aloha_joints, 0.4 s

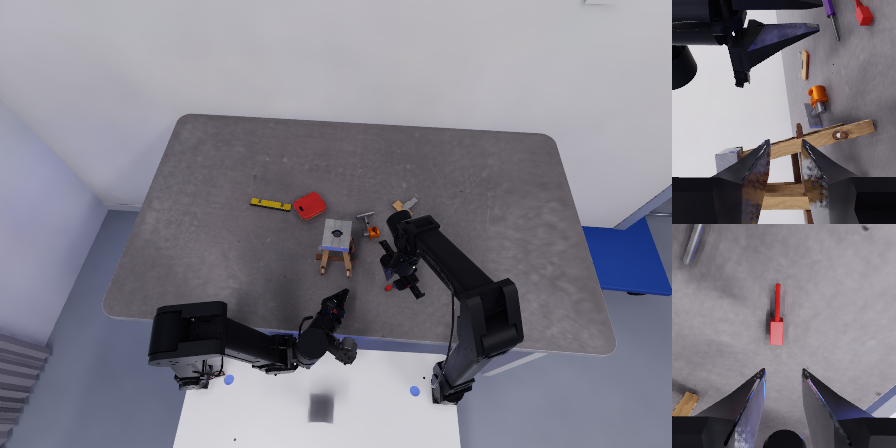R joints 21 95 67 -64 -10 81, 250 -171 66, -11 15 -98, -86 -51 2, 23. L joints -79 101 30 57 -51 83, 193 -46 112, 86 -48 -17, -12 13 -98, 20. Camera -108 -41 973, 50 3 -86, 5 -100 0
[-1.384, 1.771, 0.519, 0.994, -0.890, 1.441, 0.23, 0.370, 1.666, 1.174, -1.111, -0.178, 1.406, 0.26]

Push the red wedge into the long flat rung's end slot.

[-1.384, 1.771, 0.519, 0.994, -0.890, 1.441, 0.23, 0.502, 1.647, 1.156, -1.073, 0.019, 1.559, 0.28]
